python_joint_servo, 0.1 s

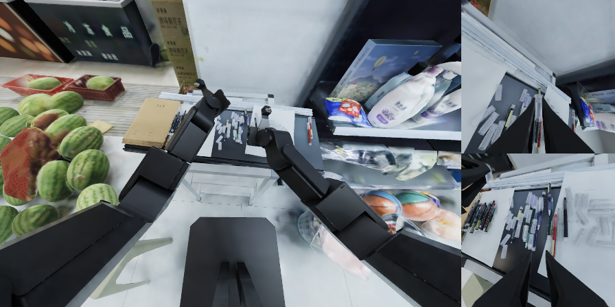R joints -18 15 41 -102 -34 -39 54, 561 -59 67, 62 31 -72, 12 -95 -30, 22. L joints 30 -6 -29 82 62 37 -28, 700 52 117, 79 -36 -49, 10 -72 69, 10. Torso joints 27. Base. Camera 219 26 531, 48 0 -88, 1 -100 1
right.servo_j([-0.307, 0.260, 0.719, -1.773, -0.593, -0.679, 0.943])
right.gripper.move(0.022)
left.servo_j([0.516, -0.102, -0.505, 1.439, 1.089, 0.653, -0.491])
left.gripper.move(0.010)
torso.move(0.027)
base.move(0.000, 0.000, 0.000)

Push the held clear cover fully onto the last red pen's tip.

right.servo_j([-0.338, 0.248, 0.790, -1.773, -0.451, -0.792, 1.021])
right.gripper.move(0.024)
left.gripper.move(0.006)
base.move(0.000, 0.000, -0.001)
